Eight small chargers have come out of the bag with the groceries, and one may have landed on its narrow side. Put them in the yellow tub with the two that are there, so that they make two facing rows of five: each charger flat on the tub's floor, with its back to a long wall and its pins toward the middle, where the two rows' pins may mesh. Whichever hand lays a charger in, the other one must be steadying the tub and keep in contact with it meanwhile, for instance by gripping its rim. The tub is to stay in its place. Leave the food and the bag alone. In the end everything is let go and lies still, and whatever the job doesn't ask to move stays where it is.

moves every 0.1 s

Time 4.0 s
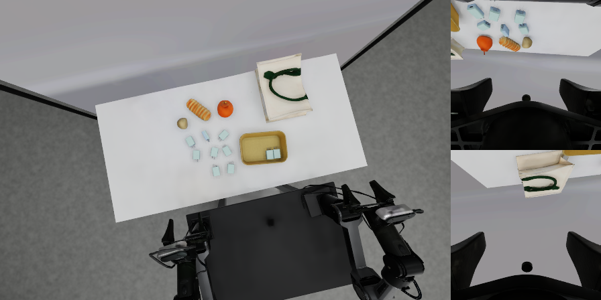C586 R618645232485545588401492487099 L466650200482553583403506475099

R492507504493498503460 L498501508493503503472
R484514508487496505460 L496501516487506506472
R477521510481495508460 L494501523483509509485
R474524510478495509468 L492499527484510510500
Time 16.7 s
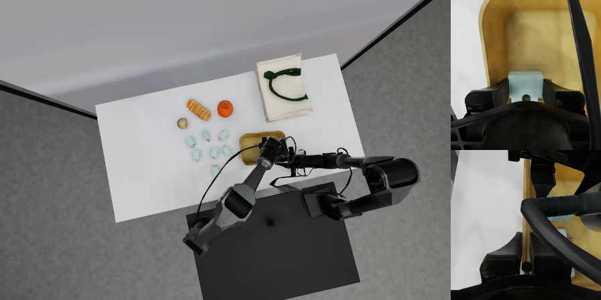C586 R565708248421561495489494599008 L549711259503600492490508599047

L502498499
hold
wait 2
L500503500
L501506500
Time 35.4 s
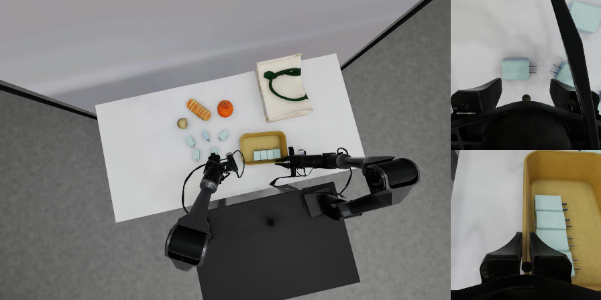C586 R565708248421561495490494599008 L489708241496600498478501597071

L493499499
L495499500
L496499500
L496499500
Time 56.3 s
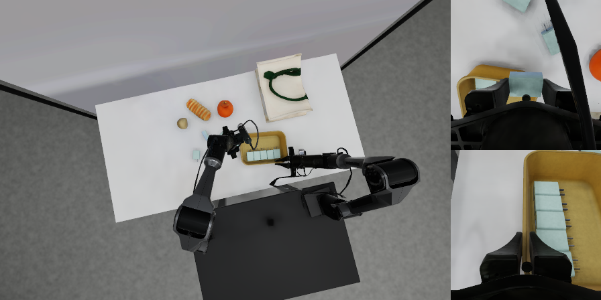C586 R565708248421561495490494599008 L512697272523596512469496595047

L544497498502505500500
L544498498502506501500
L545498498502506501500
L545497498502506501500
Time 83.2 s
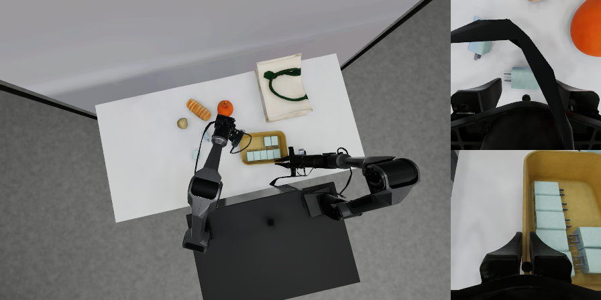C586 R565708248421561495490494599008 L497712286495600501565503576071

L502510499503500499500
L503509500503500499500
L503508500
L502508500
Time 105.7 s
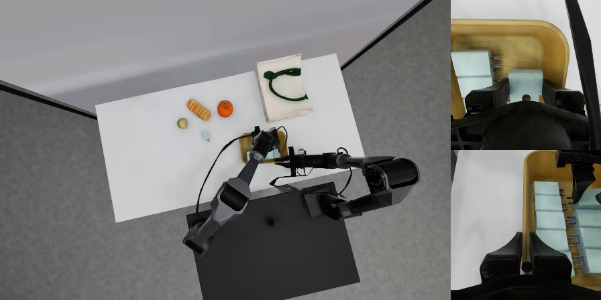C586 R564708248421561496490494599008 L539715276499599510490490599047

L502511498
L501510498
L500509498
L500509498
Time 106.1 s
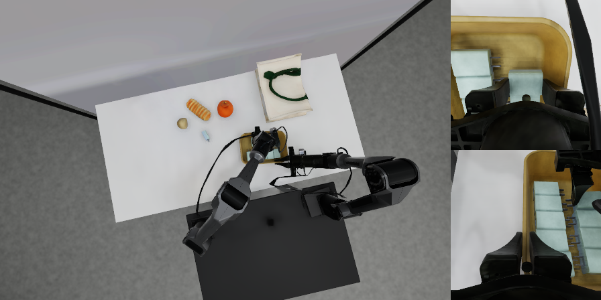C586 R564708248421561496490494599008 L539716276499599510490490599047

L500508498
L500508498
L500508498
L500507498
L500506498499500501514
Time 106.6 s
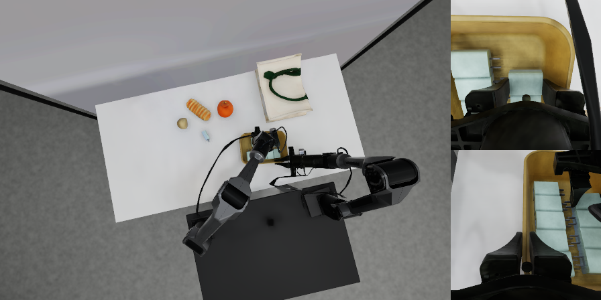C586 R564708248421561496490494599008 L539717275499600510490490599049

L500503499499500501507
hold
hold
L498501499
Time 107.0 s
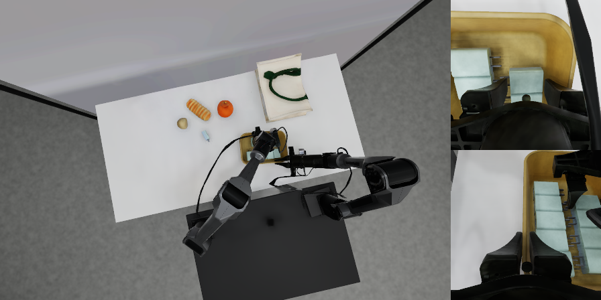C586 R564708249421561496490494599008 L540718275499600510490490599054

L498500499
L498500499
L497489498
L495477497
L487461494499498500500
L480449492499497500500
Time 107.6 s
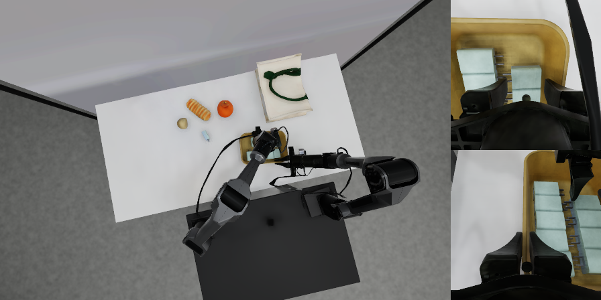C586 R564708249421561496490494599008 L539710275498599510490490599054

L468459497498494500460
L459474503497491500460
L460487505497491500474
L460494506496491500493
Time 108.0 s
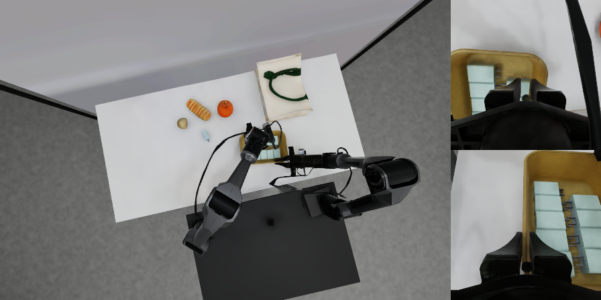C586 R564708249421561496490494599008 L527702277497600509480491598014

L460496508496491499500
L462497508496491498500
L461498508496491498500
L460499509496490498500
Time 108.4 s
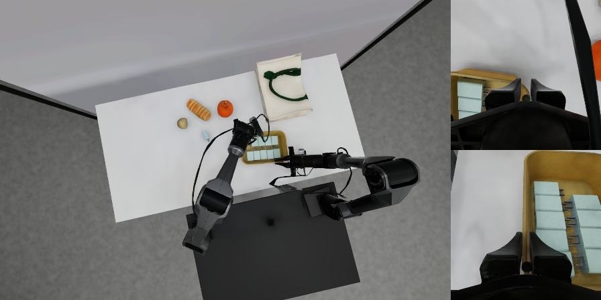C586 R564708249421561496490494599008 L514702281496600506470493595014

L462500508496491498500
L463501510497490498500
L462503511497490498500
L464506511497491498500
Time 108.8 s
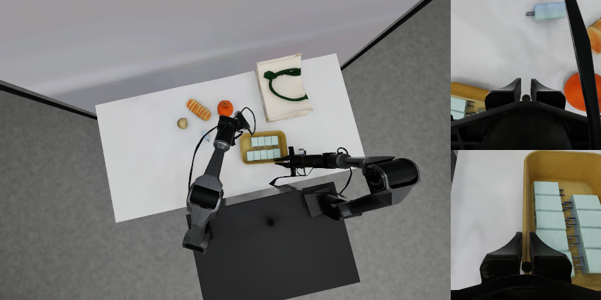C586 R564708249421561496490494599008 L500702285496600504459495591014

L468508509497492497500
L473508507497494497500
L479507506497495498500
L483506504498496498500
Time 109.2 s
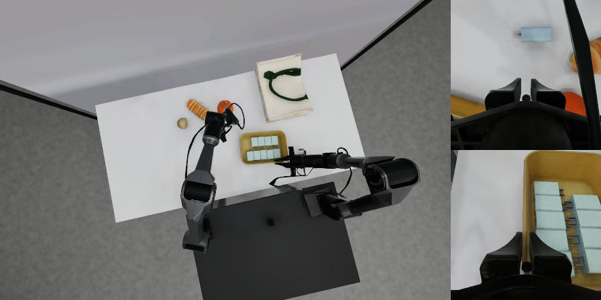C586 R564708249421561496490494599008 L490704288497600502452497588014

L487505502498497498500
L492503500498498498500
L494502501
L495502501
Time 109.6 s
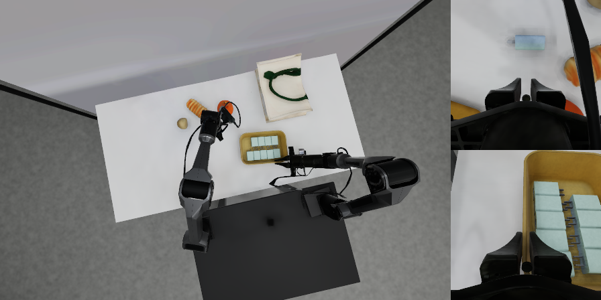C586 R564708249421561496490494599008 L487705289497600501450498586014

L495503501
L494503500
L494503500
L494502500
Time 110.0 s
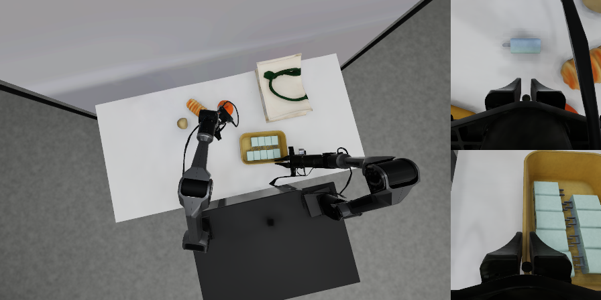C586 R564708249421561496490494599008 L485706290497600501450498587014

L497501499
L499501498
L501501498
L502501498
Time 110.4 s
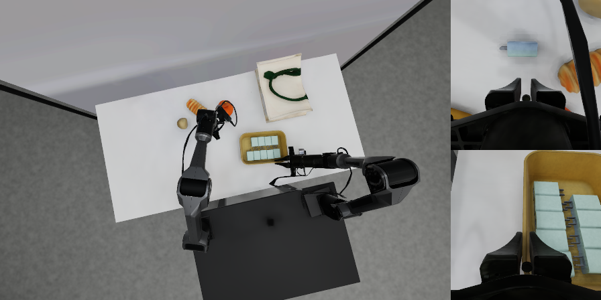C586 R564708249421561496490494599008 L483707290497600501449498586014

L502500497
L502500497
L502500498
hold
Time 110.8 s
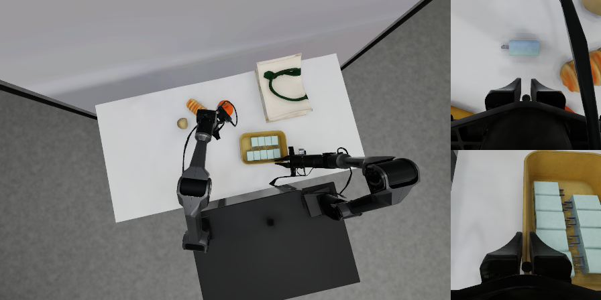C586 R564708249421561496490494599008 L484707290499600500450499586014

hold
hold
hold
L492505496501499500500
L486508492
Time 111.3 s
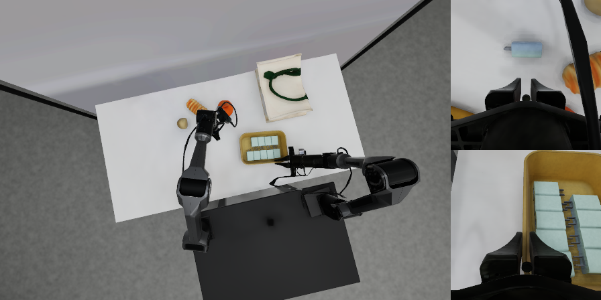C586 R564708249421561496490494599008 L483708288499600498450501586014

L487508493
L491508500
L496508503
L499509503
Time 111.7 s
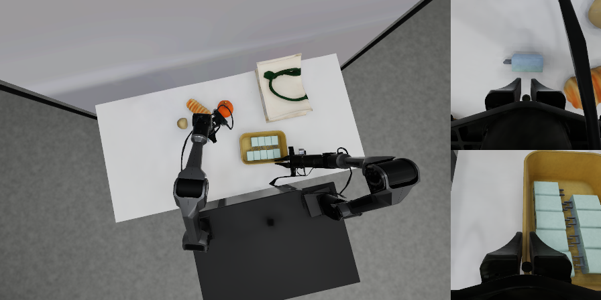C586 R564708249421561496490494599008 L479711286499600498449501586014

L500509502
L500510502
L500511502
L500512501
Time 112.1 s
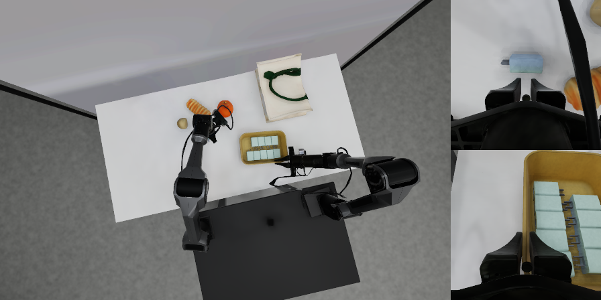C586 R564708249421561496490494599008 L479713287499600499449500586014

L500511501
L500510501
L500508501
L500506501
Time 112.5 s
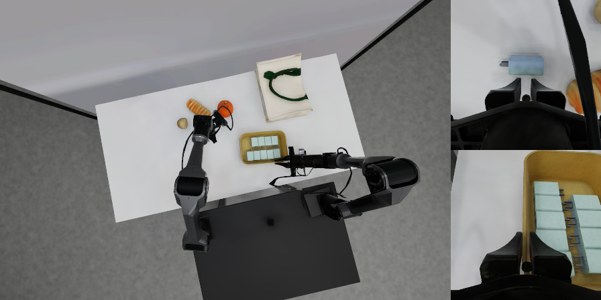C586 R564708249421561496490494599008 L480715287499600499449500586014

L499504500
L500503500
L500503500
L500502501
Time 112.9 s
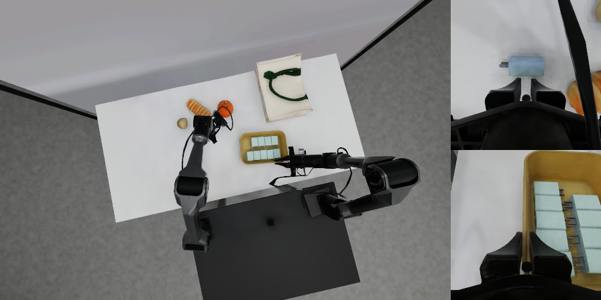C586 R564708249421561496490494599008 L479716286499600500449500586014

hold
hold
hold
hold
L497500498
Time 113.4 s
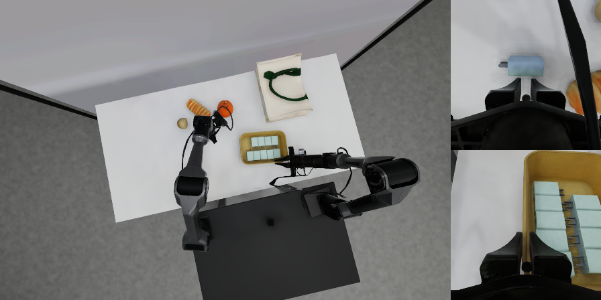C586 R564708249421561496490494599008 L479716287499600500449500586014

L495500497
L493498496
L492495497
L490492498
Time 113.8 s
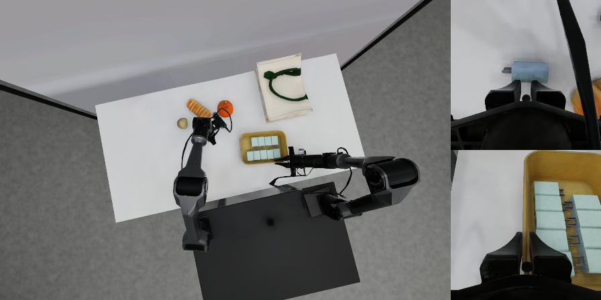C586 R564708249421561496490494599008 L478718284499600498449501586014

L490491499
L490491499
L490491498
L490491498
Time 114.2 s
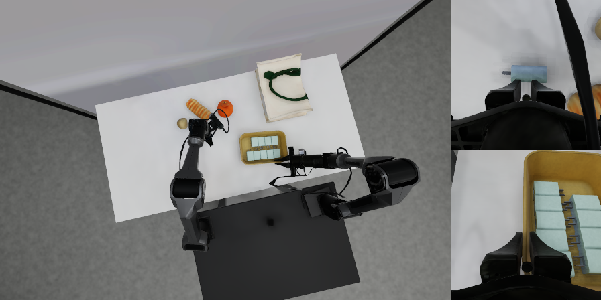C586 R564708249421561496490494599008 L475717283499600498449501586014

L490492498
L491491498
L492489498
L494484499
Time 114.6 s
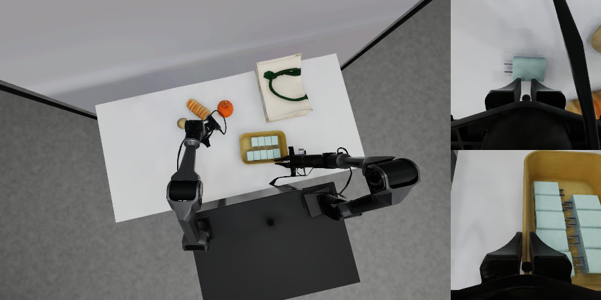C586 R564708249421561496490494599008 L471715281499600499449501586014

L496480500501500500500
L492480500500500501540
L488483500499500502540
L486485501499500502540
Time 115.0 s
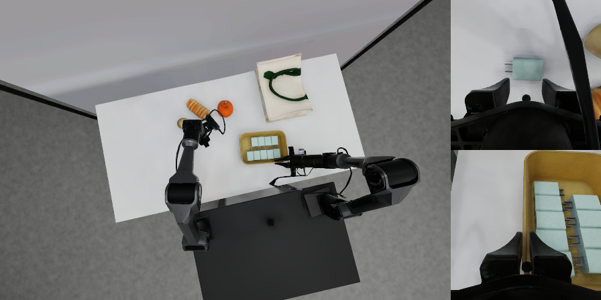C586 R564708249421561496490494599008 L470712281499600498448501586054

L487487502499501502524
L488488502500501503511
L488488502500501503500
L489489501499501503500
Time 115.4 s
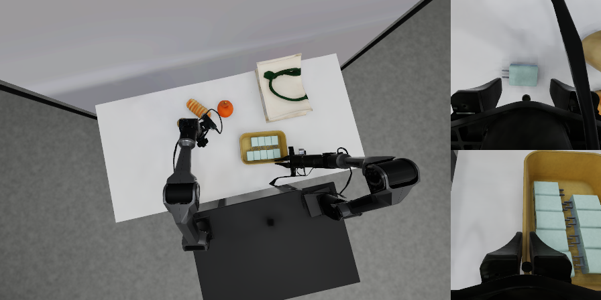C586 R564708249421561496490494599008 L467711281498600497448501585071

L489488501499501503500
L489489501500501503500
L491491501
L494491502
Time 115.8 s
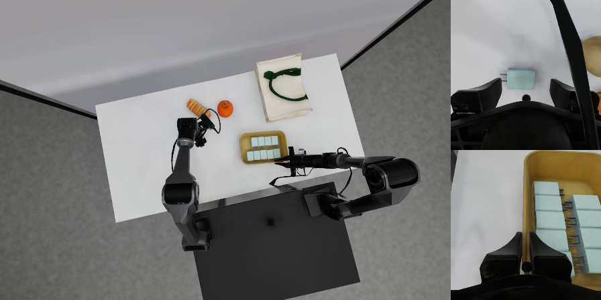C586 R564708249421561496490494599008 L465710281496600497448501586071

L496491502
L497491502
L497491502
L497491502
L497493501
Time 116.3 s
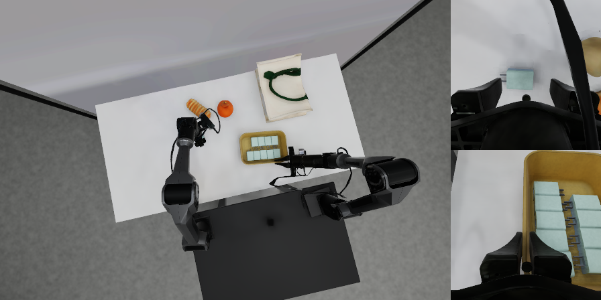C586 R564708249421561496490494599008 L464708281496600497449500586071

L498495501
L499498500
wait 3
L508507499
L515513497
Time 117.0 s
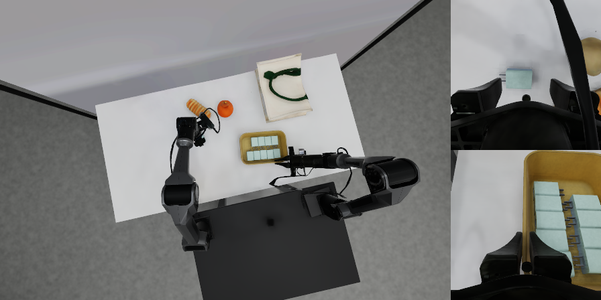C586 R564708249421561496490494599008 L464708281495600497449500586071

L516515497
L515519497
L511521498
L508522498
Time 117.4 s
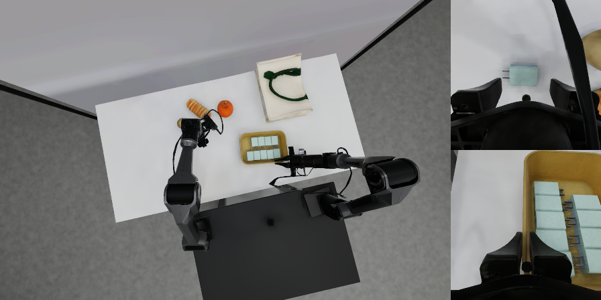C586 R564708249421561496490494599008 L467711281495600497449500586071

L507521498
L506519498
L505518498
L504518498
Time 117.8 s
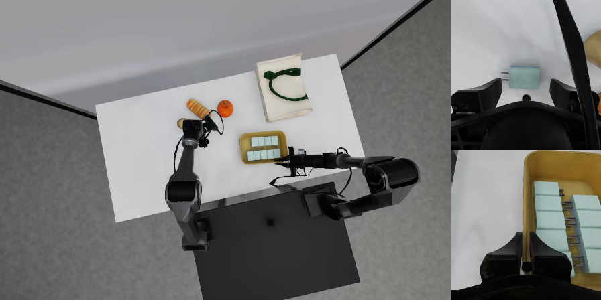C586 R564708249421561496490494599008 L468714281495600498449500586071

L504517498
L504516497
L504513497
L504511497
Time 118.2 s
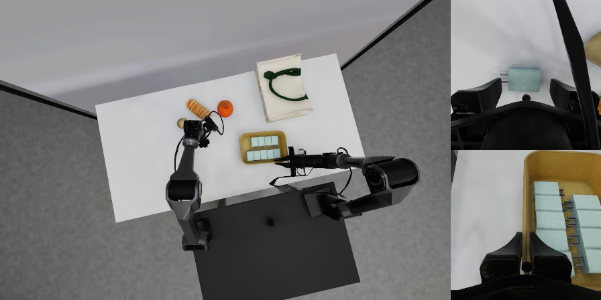C586 R564708249421561496490494599008 L468716281495600498449500586071

L504510498
L504510498
L504508498
L503504498
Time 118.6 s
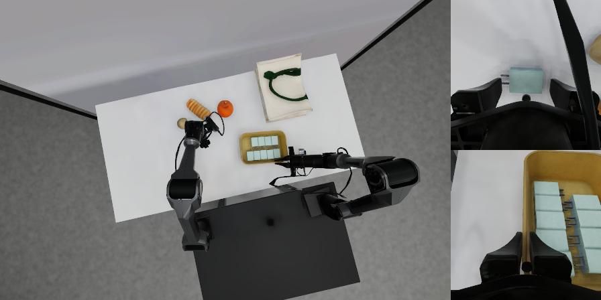C586 R564708249421561496490494599008 L468719280495600497449500586071

L501502499
L500500500
hold
hold
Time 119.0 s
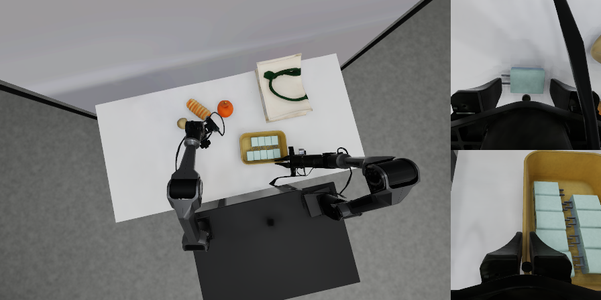C586 R564708249421561496490494599008 L469719280495600497449500586071

L500500500500500500470
L500500500500500500470
L500500500500500500483
L500500500500500500494
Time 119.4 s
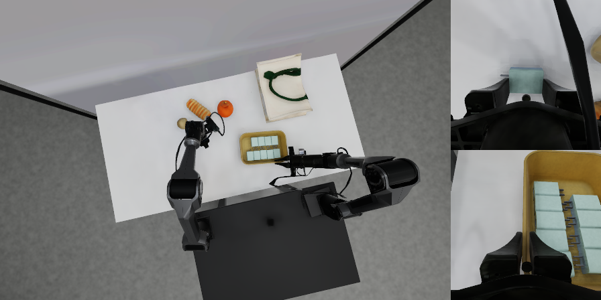C586 R564708249421561496490494599008 L469719280495600497449500586047

L500500500500500500494
L500500500500500500494
L501488500500500500504
L501476499
L511460497
L520448496500502500500
L531454494501505500500
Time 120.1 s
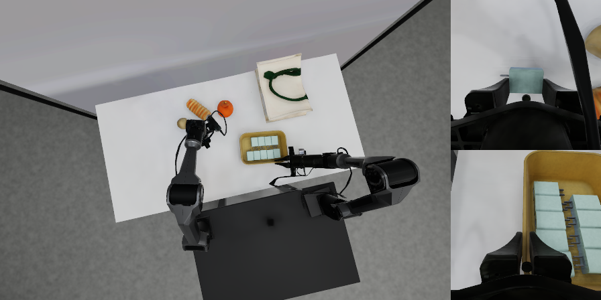C586 R564708249421561496490494599008 L472709279494600497451500587047

L538465493502507501500
L538476493502507501500
L539483490501507501500
L538485489501507501500
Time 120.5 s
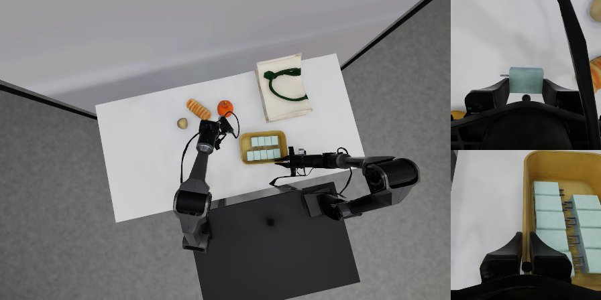C586 R564708249421561496490494599008 L486702278494600500458497591047

L537485489501507501500
L538485490501507501500
L539485490501507501500
L538486490502507501500
